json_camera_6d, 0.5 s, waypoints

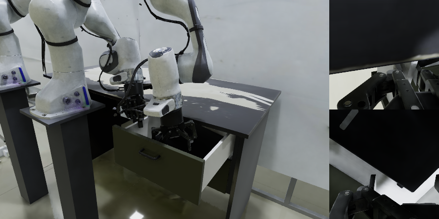R 41 146 761, 15 92 36, 98 -18 6, 86. L -105 60 875, 12 99 -1, 83 -11 -55, 20. Camera 665, 3 -92 -39
{"right": {"position": [0.041, 0.146, 0.761], "rotation": [-0.121, -0.346, 0.930, 0.982, -0.181, 0.060], "gripper": 0.086}, "left": {"position": [-0.105, 0.060, 0.875], "rotation": [0.547, -0.057, 0.835, 0.828, -0.110, -0.550], "gripper": 0.020}}

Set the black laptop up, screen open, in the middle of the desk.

{"right": {"position": [0.034, 0.137, 0.782], "rotation": [-0.499, -0.402, 0.768, 0.864, -0.295, 0.407], "gripper": 0.086}, "left": {"position": [-0.121, 0.069, 0.851], "rotation": [0.544, -0.039, 0.838, 0.832, -0.109, -0.544], "gripper": 0.000}}
